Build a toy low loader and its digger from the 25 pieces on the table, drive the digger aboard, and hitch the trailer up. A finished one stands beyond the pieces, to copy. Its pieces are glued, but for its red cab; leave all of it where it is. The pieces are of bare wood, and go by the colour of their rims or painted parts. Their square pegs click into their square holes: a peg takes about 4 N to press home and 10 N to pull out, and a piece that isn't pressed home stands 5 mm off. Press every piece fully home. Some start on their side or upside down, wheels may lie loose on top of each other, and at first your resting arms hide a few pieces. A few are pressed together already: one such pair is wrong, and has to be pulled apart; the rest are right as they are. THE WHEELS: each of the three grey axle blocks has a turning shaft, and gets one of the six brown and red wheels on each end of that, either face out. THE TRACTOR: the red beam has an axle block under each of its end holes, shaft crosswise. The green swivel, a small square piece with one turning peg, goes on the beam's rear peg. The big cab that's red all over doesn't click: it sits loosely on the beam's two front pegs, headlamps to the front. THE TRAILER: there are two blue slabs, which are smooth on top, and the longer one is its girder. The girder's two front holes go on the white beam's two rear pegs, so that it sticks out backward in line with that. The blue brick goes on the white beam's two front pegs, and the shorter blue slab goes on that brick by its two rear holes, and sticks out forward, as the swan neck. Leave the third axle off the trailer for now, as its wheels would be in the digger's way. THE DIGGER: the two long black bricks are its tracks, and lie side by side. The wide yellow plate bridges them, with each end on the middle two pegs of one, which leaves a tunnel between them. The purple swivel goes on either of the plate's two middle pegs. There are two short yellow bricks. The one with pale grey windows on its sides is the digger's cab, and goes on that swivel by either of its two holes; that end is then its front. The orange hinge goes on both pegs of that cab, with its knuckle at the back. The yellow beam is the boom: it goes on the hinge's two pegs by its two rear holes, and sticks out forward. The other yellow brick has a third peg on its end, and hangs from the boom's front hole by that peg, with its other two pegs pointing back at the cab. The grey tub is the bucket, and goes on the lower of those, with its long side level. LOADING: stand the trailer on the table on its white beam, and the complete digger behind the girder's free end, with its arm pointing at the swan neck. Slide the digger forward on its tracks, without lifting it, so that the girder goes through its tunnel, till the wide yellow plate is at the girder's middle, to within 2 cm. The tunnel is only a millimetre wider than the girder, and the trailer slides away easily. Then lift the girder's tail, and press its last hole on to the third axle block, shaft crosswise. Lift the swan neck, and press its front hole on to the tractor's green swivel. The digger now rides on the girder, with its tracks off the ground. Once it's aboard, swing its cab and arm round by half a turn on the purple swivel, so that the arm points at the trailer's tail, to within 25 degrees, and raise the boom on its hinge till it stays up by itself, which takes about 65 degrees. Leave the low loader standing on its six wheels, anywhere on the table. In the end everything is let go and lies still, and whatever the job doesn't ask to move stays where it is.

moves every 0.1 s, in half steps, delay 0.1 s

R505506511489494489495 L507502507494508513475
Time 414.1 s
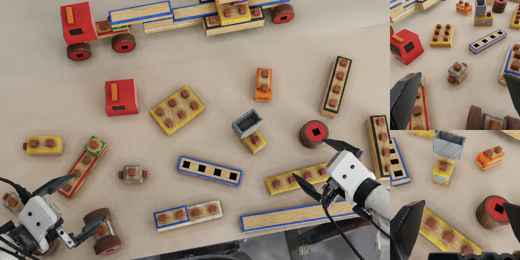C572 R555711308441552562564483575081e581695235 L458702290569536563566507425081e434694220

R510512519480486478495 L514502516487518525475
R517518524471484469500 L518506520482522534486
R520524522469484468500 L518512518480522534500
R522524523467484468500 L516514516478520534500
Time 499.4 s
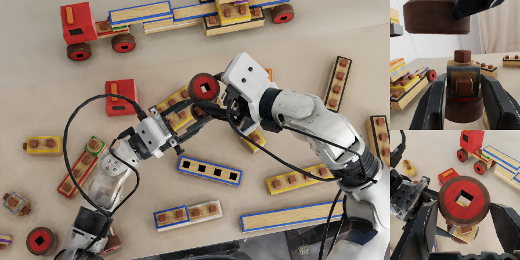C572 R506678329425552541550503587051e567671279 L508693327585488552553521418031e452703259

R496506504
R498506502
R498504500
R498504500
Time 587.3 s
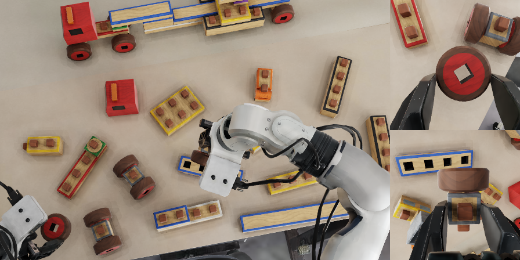C572 R508702311476596516406472522031e561661282 L442717278549582529561491421051e429655226

R494496499519474496490 L573462534496512479490
R496494502519476494490 L573462534498512480490
R498494502519476494490 L571462534498512480490
R498494502519474494490 L571460534498512480490
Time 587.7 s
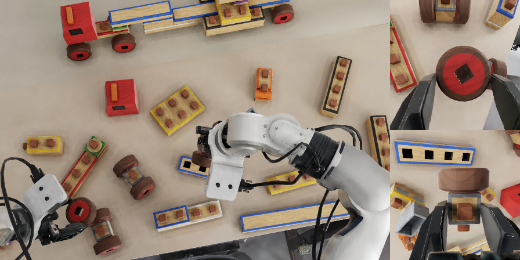C572 R508702310476594523404474505031e561660282 L454711284561576523553482417051e428655233

R498494500519474494490 L570458536498512480490
R496494500519474494490 L568458536498510480490
R496494502519476496490 L566460536498510480490
R496494502519476496490 L566458538498510480490
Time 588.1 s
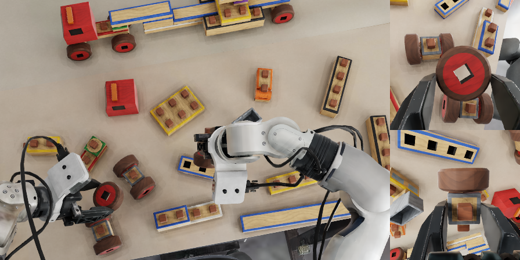C572 R508702310475593528403478488031e561659282 L467706290571569515544474414051e428656241

R496494502519476496490 L566456538498510480490
R496492502519474494490 L566456538498510480490
R496492502521474494490 L568454538499510478490e516512554
R496492502519476496490 L564454537500508480490e518514550
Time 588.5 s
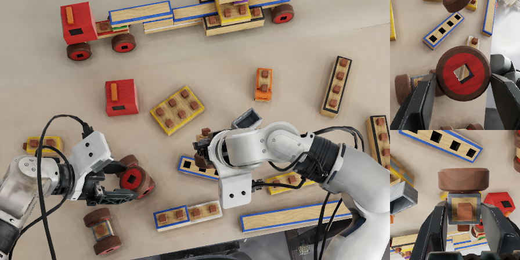C572 R508702310474590534406484471031e561659282 L479700295579561507534467412051e430657251

R496494502512484497490 L541460529504504484490
R496494502510486497490 L535462526505504489490
R498494502510488497490 L536468524503506488490
R496494502510486499490 L540470523501508488490
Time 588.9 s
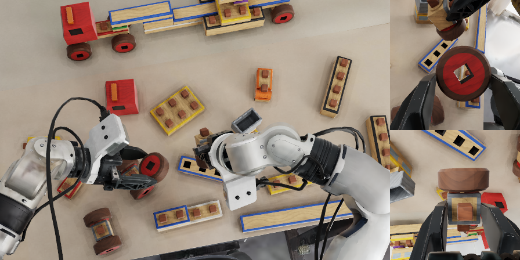C572 R508702310472588538408488462031e562659281 L486696300583555503528464411051e432658257

R496494502510488499490 L530468521503504488490
R496496502508490499490 L524470517503504490490
R498496502506494499490 L521472512503504492490
R498496502504494500490 L521476512503504492490
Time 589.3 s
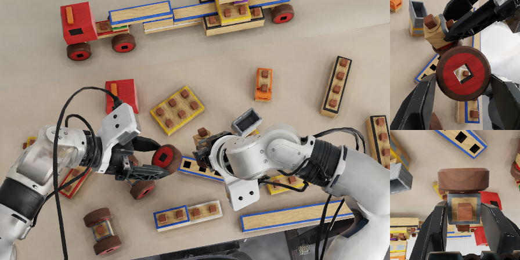C572 R508701310471587540411491456031e562659281 L491694302586551501524462411051e435659261

R498496500504494500490 L519476512505502493490
R498496500504496500490 L515476510505502494490
R498496500512484497490 L511478507504502496490
R496496502519474494490 L507482505
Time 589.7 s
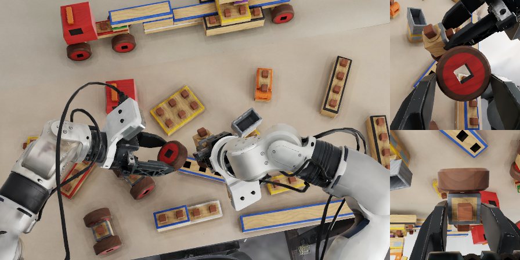C572 R507701310469585542413493452031e563658281 L492693303587549500522461411051e436659263

R498496502525466491490 L506484503
R498496500525464491490 L506484503
R498496500527464491490 L506484503
R498496502527464491490 L506484503
